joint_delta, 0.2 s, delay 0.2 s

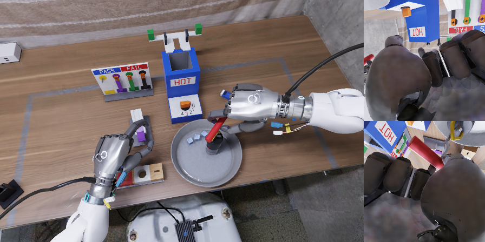R joints -66 -72 -3 -106 -38 44 -6, 424 -144 192, 5 50 -86, -66 -63 -40, 16, tips -10 -156 231, -6 -175 231, 4 -143 136, 26 -145 127, 36 -153 115. L joints 69 45 32 -108 43 -5 39, 458 51 141, 50 -68 -53, 81 15 57, 39, tips -51 146 225, -50 195 226, -16 144 127, 5 147 123, 21 152 116. Camera 171 6 763, 45 -9 -89, -20 -98 0

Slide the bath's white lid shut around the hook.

R488484561481580509565484t500501500i500500500 L500500500500500500500501m500500500r500500500
